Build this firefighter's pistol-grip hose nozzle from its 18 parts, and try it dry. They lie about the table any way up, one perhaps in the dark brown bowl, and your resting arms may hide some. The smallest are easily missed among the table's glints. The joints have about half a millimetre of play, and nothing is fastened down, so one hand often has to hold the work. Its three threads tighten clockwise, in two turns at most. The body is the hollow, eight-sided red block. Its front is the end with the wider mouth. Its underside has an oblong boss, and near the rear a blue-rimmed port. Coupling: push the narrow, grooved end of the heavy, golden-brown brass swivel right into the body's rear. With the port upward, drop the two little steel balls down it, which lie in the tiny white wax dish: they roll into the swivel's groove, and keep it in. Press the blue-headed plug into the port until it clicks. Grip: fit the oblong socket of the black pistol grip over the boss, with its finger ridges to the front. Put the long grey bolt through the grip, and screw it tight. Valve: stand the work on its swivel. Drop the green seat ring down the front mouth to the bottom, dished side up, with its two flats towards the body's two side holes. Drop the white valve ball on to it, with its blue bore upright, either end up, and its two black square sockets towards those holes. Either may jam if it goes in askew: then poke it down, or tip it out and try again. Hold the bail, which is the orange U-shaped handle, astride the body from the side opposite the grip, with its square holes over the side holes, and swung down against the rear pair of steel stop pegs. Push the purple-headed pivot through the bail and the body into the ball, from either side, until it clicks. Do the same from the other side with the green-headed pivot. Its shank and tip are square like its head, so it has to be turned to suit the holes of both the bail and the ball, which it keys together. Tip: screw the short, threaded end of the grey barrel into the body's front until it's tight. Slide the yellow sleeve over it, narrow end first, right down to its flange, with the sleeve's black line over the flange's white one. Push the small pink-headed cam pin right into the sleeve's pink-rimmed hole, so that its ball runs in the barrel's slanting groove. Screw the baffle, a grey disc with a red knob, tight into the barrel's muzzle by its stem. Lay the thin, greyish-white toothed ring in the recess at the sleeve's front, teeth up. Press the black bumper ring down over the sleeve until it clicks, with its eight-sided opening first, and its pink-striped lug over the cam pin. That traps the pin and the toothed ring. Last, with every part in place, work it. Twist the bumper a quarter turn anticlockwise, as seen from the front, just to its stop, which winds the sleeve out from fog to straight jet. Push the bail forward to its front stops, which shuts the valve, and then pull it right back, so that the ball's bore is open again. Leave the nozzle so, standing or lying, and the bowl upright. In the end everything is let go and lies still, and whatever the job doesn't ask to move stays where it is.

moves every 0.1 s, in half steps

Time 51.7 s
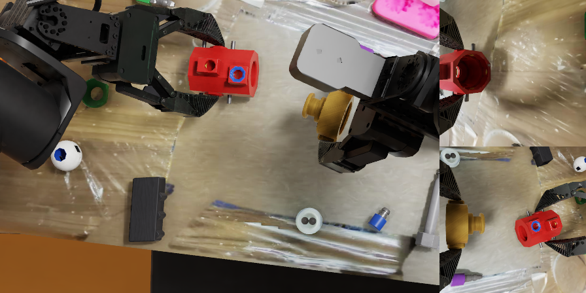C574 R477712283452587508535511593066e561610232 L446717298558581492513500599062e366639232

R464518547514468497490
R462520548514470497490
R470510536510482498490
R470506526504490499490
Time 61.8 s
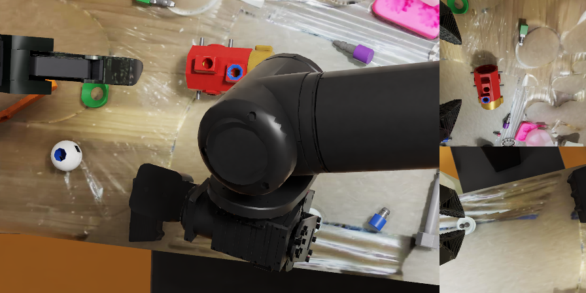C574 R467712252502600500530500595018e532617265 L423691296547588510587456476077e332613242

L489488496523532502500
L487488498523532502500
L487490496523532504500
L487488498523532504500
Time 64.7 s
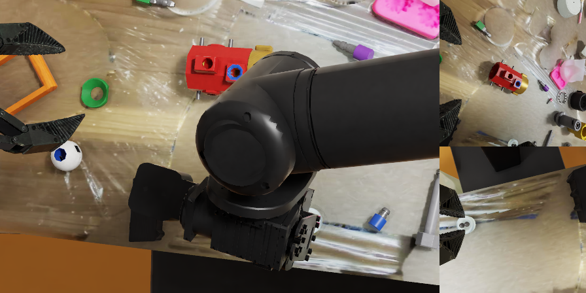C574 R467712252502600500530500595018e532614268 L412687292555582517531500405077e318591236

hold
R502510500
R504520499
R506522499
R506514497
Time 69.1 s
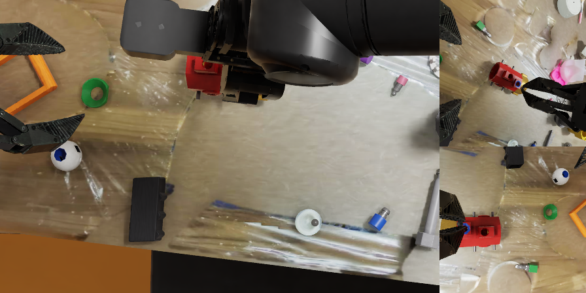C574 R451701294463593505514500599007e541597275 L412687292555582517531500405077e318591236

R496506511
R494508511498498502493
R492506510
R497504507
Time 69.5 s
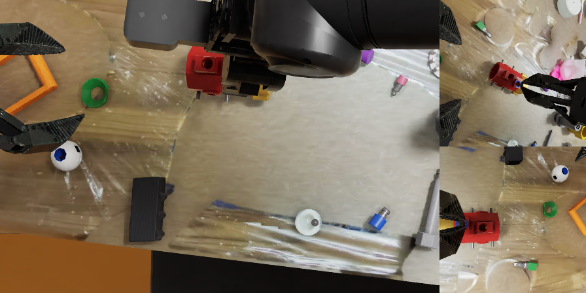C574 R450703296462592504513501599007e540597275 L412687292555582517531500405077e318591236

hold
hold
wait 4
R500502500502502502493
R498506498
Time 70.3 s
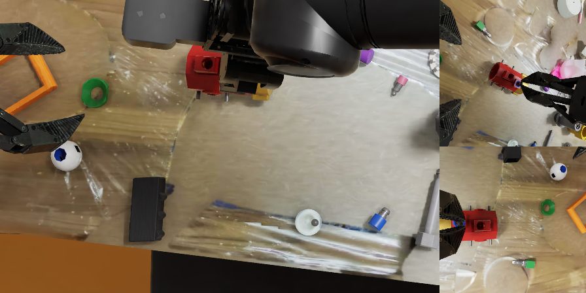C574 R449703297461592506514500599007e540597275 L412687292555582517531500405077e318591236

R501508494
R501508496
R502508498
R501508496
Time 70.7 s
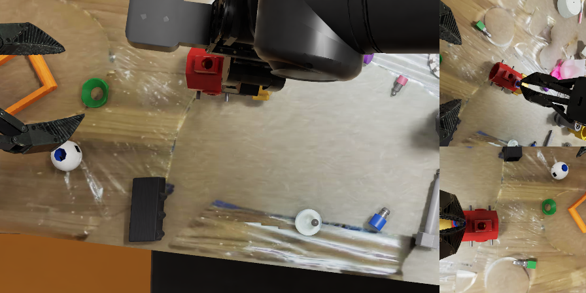C574 R450704297461592506514499599007e540598274 L412687292555582517531500405077e318591236

R499506496
R499504496
R499502496
R499502496
R499502496
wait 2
R500502498500500500514
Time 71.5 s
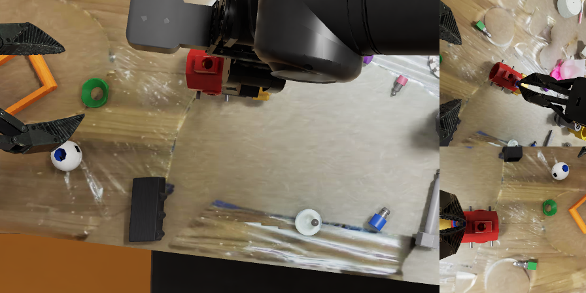C574 R449704296461592506514500599008e540598274 L412687292555582517531500405077e318591236

R500500498500500500511
R500500500500500500509
hold
hold
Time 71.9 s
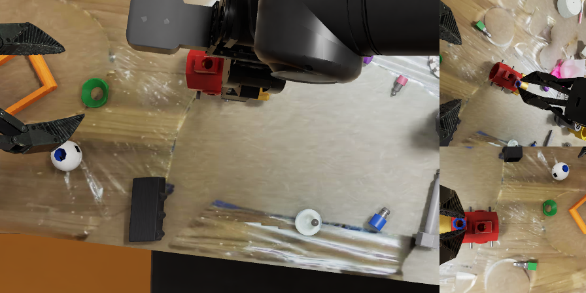C574 R449704296461592506514500599017e540598274 L412687292555582517531500405077e318591236

hold
hold
hold
hold
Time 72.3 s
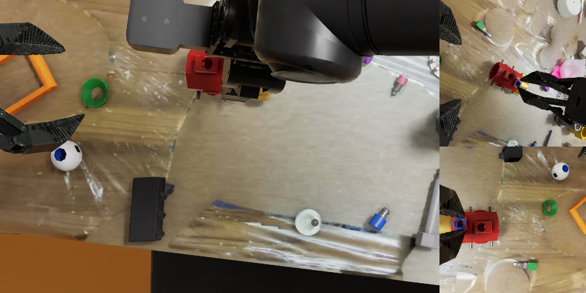C574 R449704296461592506514500599017e540598274 L412687292555582517531500405077e318591236

hold
hold
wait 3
R513476492500502498500
R525450483
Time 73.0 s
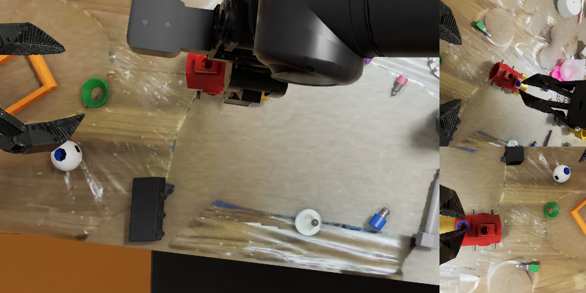C574 R451702294462592505514500599017e541598274 L412687292555582517531500405077e318591236

R530454466499508494500
R534474451498514488500
R526486434494512489500
R524496431493516485500
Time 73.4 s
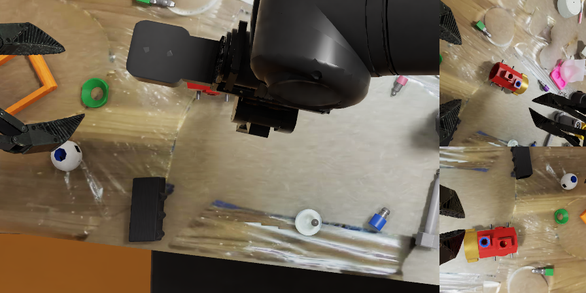C574 R458697284471595507524501597017e545597271 L412687292555582517531500405077e318591236

R526506432492522481500
R510508445492514487500
R510512445491514485500
R520516441492522481500
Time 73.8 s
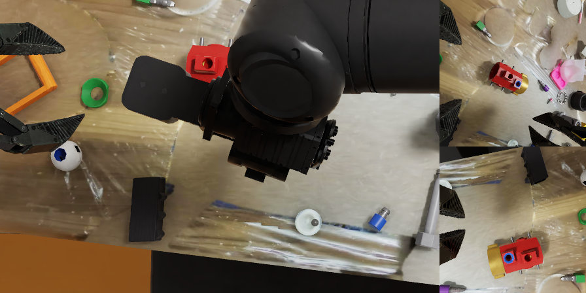C574 R462699273484599505537501593017e542603270 L412687292555582517531500405077e318591236

R511516447494516487500
R513522449494514487500
R518526442493516485500
R519528436491514485500
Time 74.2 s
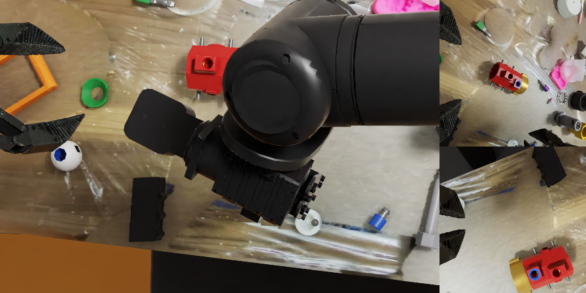C574 R465702265493600503546500589017e540608267 L412687292555582517531500405077e318591236

R515528448494510489500
R511528461497506492500e496528476
R508526468497504494500e498524478
R505520475
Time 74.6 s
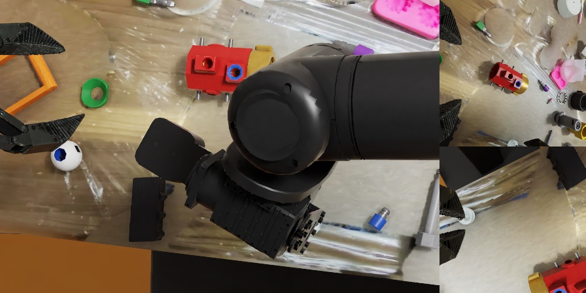C574 R468708256500600501551500586017e538613264 L412687292555582517531500405077e318591236

R505514483498504498500
R505512485
R508512486
R508512486499502496500
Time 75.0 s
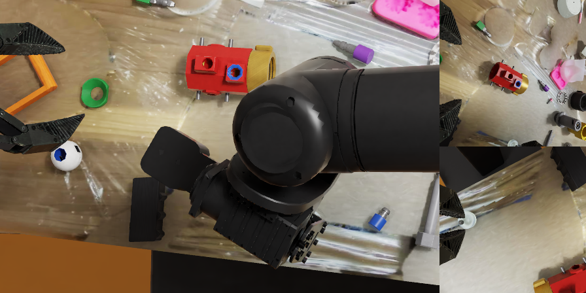C574 R468710254500600500552500585017e539615262 L412687292555582517531500405077e318591236

R508512486
R503510485
R502506491
R501502494
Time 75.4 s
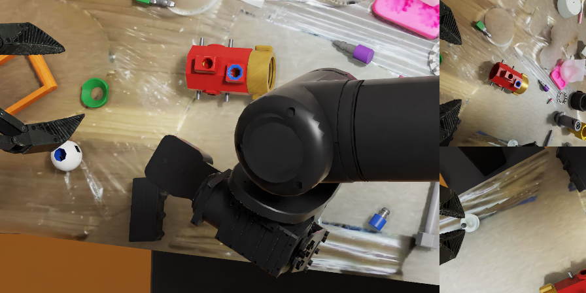C574 R469712252502600500553499585017e538616261 L412687292555582517531500405077e318591236

hold
hold
R506502499500488500500
R510504498498476500500
R508504501498472500500
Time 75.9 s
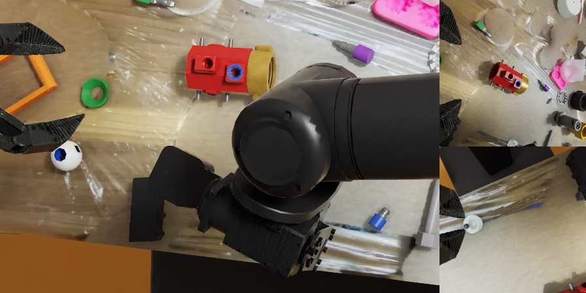C574 R470712251501600498544501590017e538615262 L412687292555582517531500405077e318591236

R507504503500474500500
R505512503502480500500
R502516502502488500500
R502512500500492500500
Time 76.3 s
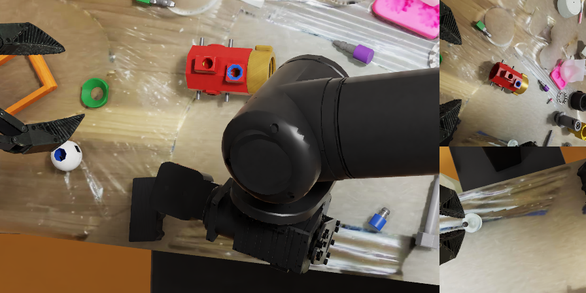C574 R471715251501600499533500595017e536615264 L412687292555582517531500405077e318591236

R502512500
R502512502
R502514502
R502516498
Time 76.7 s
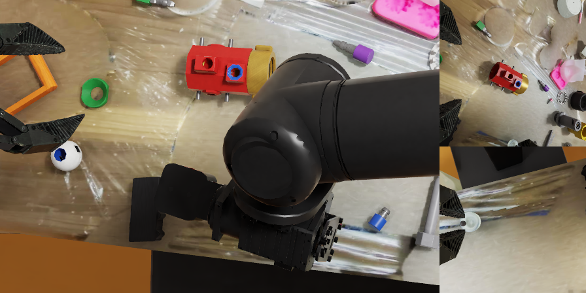C574 R471717252501600499531500595017e535615264 L412687292555582517531500405077e318591236

R500510498
R500504498500500498482
R500500498500500500482
R500500498500500500488
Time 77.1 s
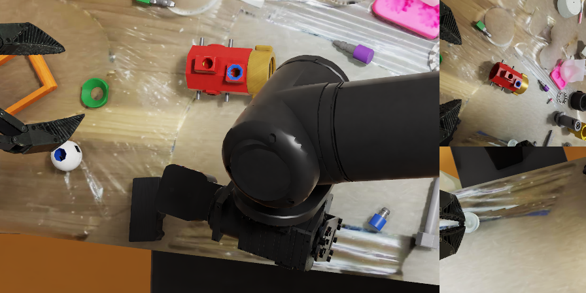C574 R471718252502600499531500595007e535616264 L412687292555582517531500405077e318591236

R502500498500500500493
R500500498498500500493
R500500498498500500493
hold
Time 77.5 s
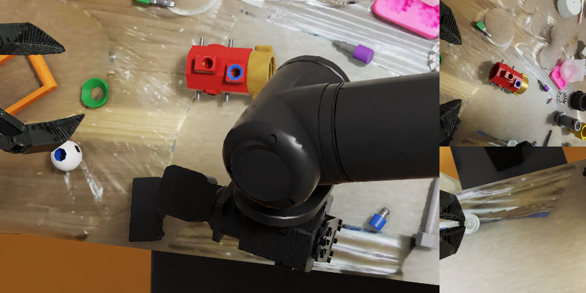C574 R471718251501600499531501595007e535616264 L412687292555582517531500405077e318591236

hold
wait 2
R501478504
R501454504
R482436534503498506493
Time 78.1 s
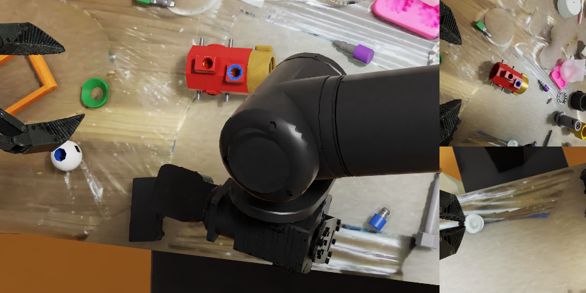C574 R471713251502600498531501595007e536614265 L412687292555582517531500405077e318591236

R469430565504496511493
R464442580507494517493
R468460577507494517493
R474472566505494515493
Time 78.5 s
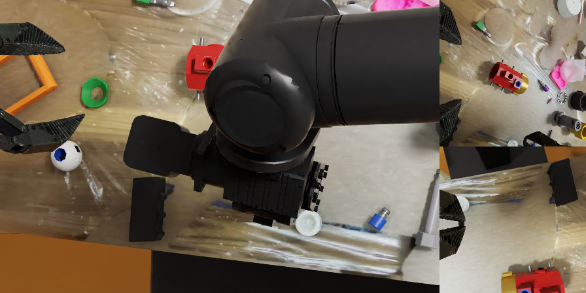C574 R464703265491600501527502596007e538607270 L412687292555582517531500405077e318591236

R472476566506492519493e517460517
R470480569508490521493e525458514
R478482565508490519493
R475488564506492519493
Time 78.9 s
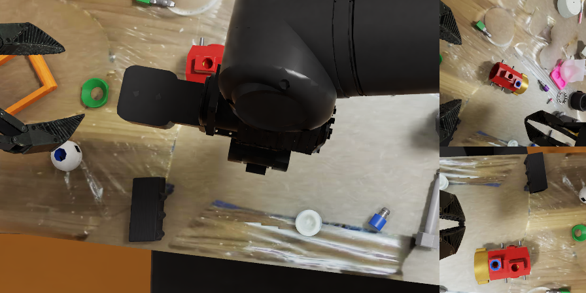C574 R458700278476597503520502598007e541601272 L412687292555582517531500405077e318591236

R476494566506492519493
R481496561505492515493
R491498538504496509493
R491506530503498506493
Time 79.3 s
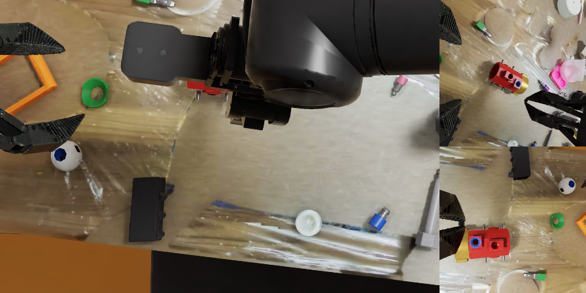C574 R454699288466594505515500599007e543597273 L412687292555582517531500405077e318591236

R491512526501498504493
R489512528503498504493
R490510522503498504493
R492508514
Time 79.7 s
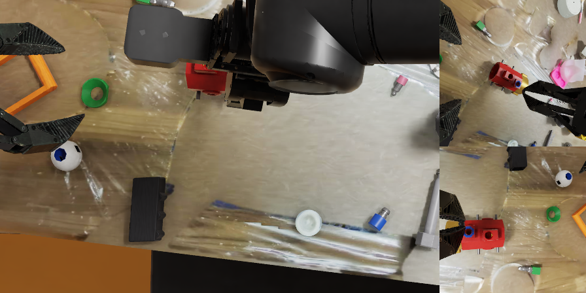C574 R452701293464593505514500599007e542597274 L412687292555582517531500405077e318591236

R492506512501498504493
R490506512
R496508513
R494506513500500502493
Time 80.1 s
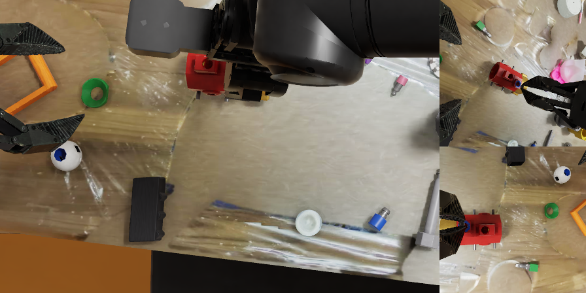C574 R451703295462592506513499599007e541598274 L412687292555582517531500405077e318591236

R494504509
R496502503
hold
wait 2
R500504498
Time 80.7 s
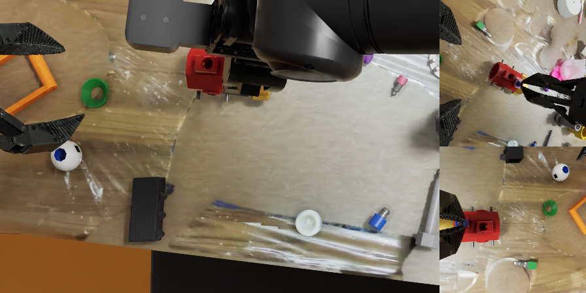C574 R450703296462592506513499599007e541598274 L412687292555582517531500405077e318591236

R500510498
R500512498
R499510496
R499508496
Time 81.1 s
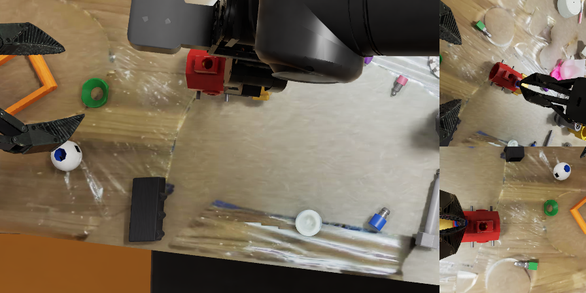C574 R450705296462592506513499599007e540598274 L412687292555582517531500405077e318591236

R499508496
R499506496
hold
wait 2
R500500498500500502514
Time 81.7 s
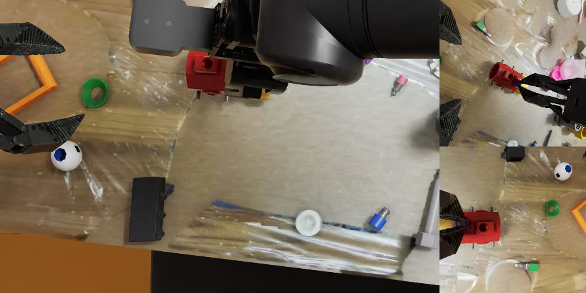C574 R450705296461592506513499599008e540599274 L412687292555582517531500405077e318591236

R500500500500500502511
R504500499498502500509
hold
hold
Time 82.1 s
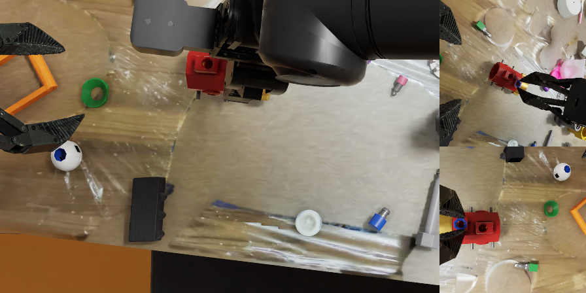C574 R450705296461592506514500599017e540599274 L412687292555582517531500405077e318591236

hold
hold
hold
hold
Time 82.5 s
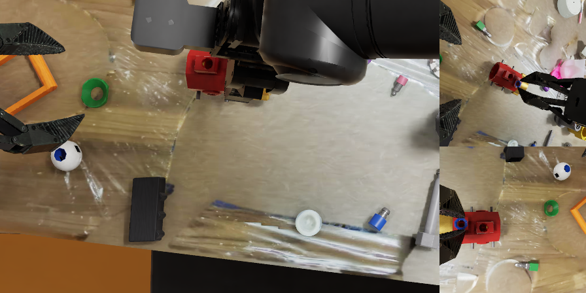C574 R450705296461592506514500599017e541598274 L412687292555582517531500405077e318591236

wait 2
R513478494502498498500
R526454487502496498500
R536452475504486497506
R546468463505478493506
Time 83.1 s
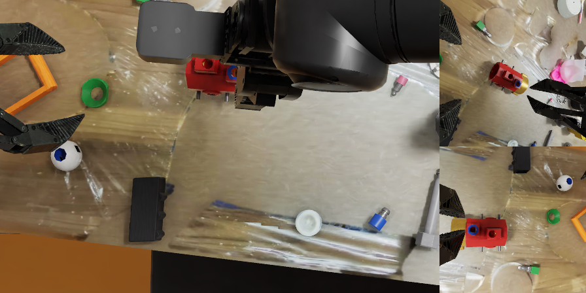C574 R456699291463593504508499600020e545594273 L412687292555582517531500405077e318591236

R543484459504480491500
R537488461504476491500
R539492456504468489500
R538498454504466489500
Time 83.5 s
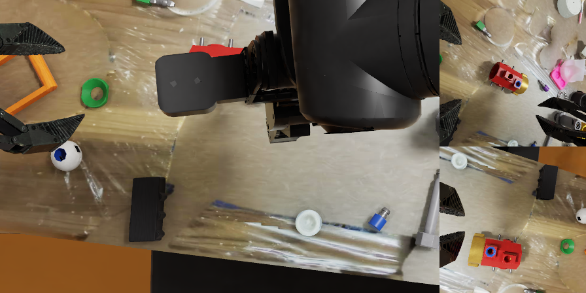C574 R464697282469595499488497599023e549588272 L412687292555582517531500405077e318591236

R535500459506466489500
R533502461506466487505
R532502462506464487505
R528502462506464489505
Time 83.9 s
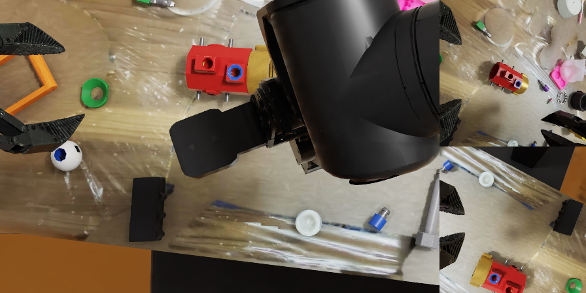C574 R470698275478598497465495594027e548583275 L412687292555582517531500405077e318591236

R530504462504466489500
R530506462504466487500
R530508462506464487500
R531510458506462487500
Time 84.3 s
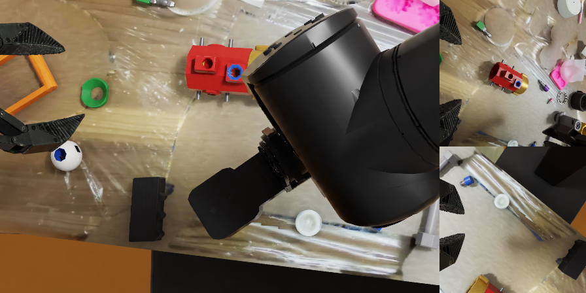C574 R477700267488599496444496582028e543580279 L412687292555582517531500405077e318591236

R532512455504464487500
R536518453504464487500
R536520453504468489500
R524514465503478493500e476508511
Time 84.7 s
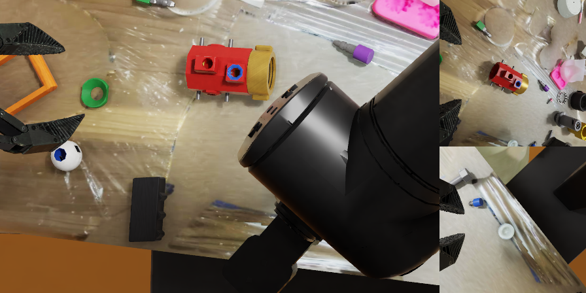C574 R483703259496600497427499568028e536579284 L412687292555582517531500405077e318591236

R517514472501486496500
R515518473499488496500
R515520471499490496500
R513516481502492498500
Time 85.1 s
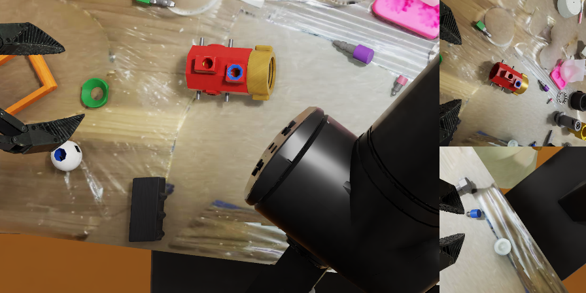C574 R486706255499600498422501563028e533582284 L412687292555582517531500405077e318591236

R509514484500492498500
R508510486500494498500
R506510489500494500500
R508510488500494500500
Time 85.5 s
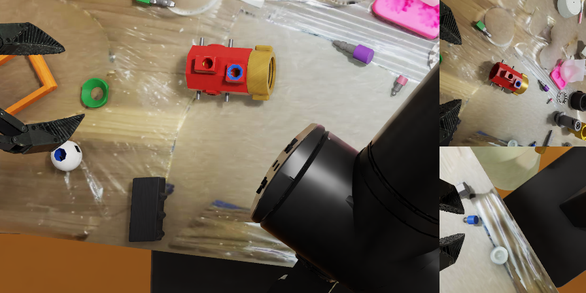C574 R488708253500600498420501560028e531584285 L412687292555582517531500405077e318591236

R508510488
R504508491502496498500
R503504495
R497502496
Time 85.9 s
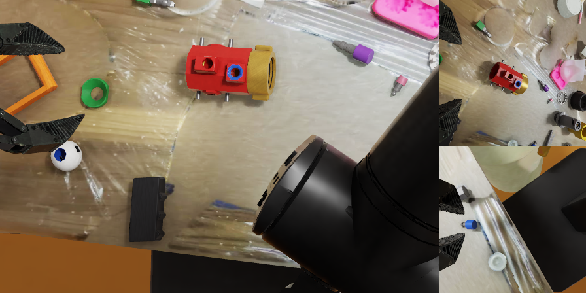C574 R489710251502600498419502559028e530585285 L412687292555582517531500405077e318591236

hold
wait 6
R500516500502502500500
R500530502504504499500
R500526498504504499500
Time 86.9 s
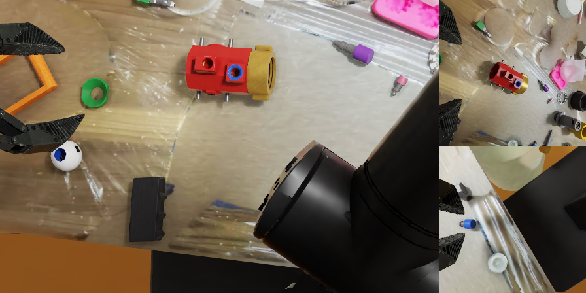C574 R489712252502600500420501559028e530588284 L412687292555582517531500405077e318591236

R498522498
R496520499500502502500
R496518501
R498512498
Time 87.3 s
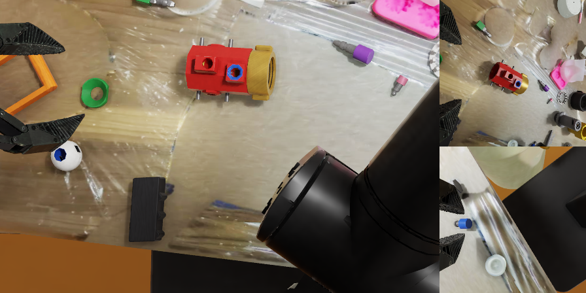C574 R489717252502600501420501560028e529592283 L412687292555582517531500405077e318591236

R498512498
R498512498
R498514498
R498514500
